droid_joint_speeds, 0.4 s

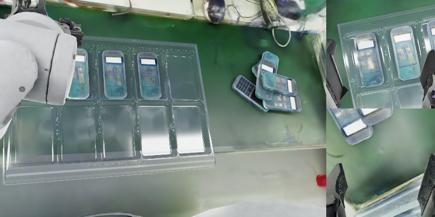R joints 61 -19 -80 -76 -28 -55 16, 406 -525 149, 22 25 -94, 86 -51 6, 75. L joints 58 -50 -60 -125 55 35 -76, 464 182 206, 67 -12 -73, -18 -98 0, 77. Camera 146 190 704, 29 -35 -89, -11 -94 33

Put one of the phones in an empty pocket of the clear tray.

[-0.59, -0.19, 0.50, 0.02, -0.05, 0.01, -0.18, 0.37, 0.00, 0.00, 0.00, 0.00, 0.00, 0.00, 0.00, 0.37]
